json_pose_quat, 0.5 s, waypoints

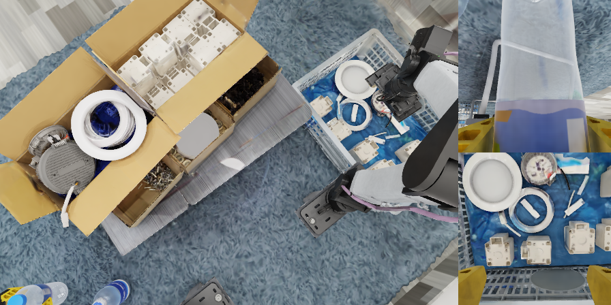R 123 -495 279, -1 -29 -96, -100 7 -1, 79. L 255 472 279, 33 -49 -81, 87 49 6, 56. Camera 148 -3 996, 15 -11 -98, -61 -79 0
{"right": {"position": [0.123, -0.495, 0.279], "rotation": [0.104, 0.676, -0.722, 0.103], "gripper": 0.079}, "left": {"position": [0.255, 0.472, 0.279], "rotation": [0.281, 0.488, 0.816, -0.131], "gripper": 0.056}}

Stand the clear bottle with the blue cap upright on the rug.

{"right": {"gripper": 0.080}, "left": {"position": [0.282, 0.518, 0.187], "rotation": [0.377, 0.337, 0.848, -0.157], "gripper": 0.050}}
